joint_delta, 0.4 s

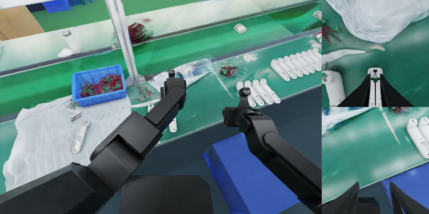R joints 0 34 33 -107 -30 -36 45, 493 -252 107, 66 -1 -75, 0 -100 1, 48. L joints 27 10 -38 61 11 41 -72, 581 -19 60, 26 1 -96, 5 -100 1, 15. Torso joints 20. Base. Camera 220 25 626, 50 1 -87, 0 -100 -1

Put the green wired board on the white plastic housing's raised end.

R500500500500500500500501 L513493476482548517522494 B500500500
